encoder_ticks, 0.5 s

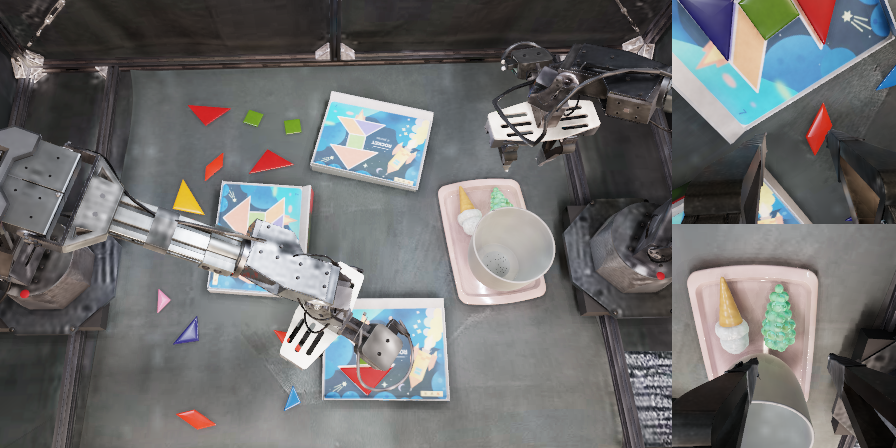R joints -34 -21 40 0 71 50, 127 -281 143, -2 -2 -100, 9 -100 2, 45. L joints -13 24 1 -3 66 20, -113 43 71, -5 3 -100, -84 54 6, 41. Camera -279 25 918, 37 -1 -93, -3 -100 0
1657,1810,2507,2052,2854,2615,45,1900,2322,2056,2016,2796,2273,41

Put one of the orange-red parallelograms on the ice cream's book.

1657,1810,2507,2052,2854,2615,45,1857,2253,2204,2048,2715,2423,42
